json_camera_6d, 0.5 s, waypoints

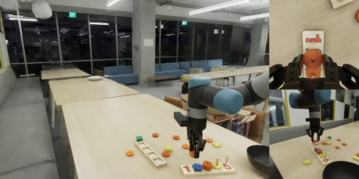R 243 251 718, 1 97 23, -7 -22 97, 33. Camera 509, -1 -97 -23
{"arm": {"position": [0.243, 0.251, 0.718], "rotation": [-0.997, 0.028, -0.069, -0.073, -0.225, 0.972], "gripper": 0.033}}

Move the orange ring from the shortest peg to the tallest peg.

{"arm": {"position": [0.378, 0.236, 0.722], "rotation": [-0.997, 0.027, -0.066, -0.071, -0.226, 0.972], "gripper": 0.000}}
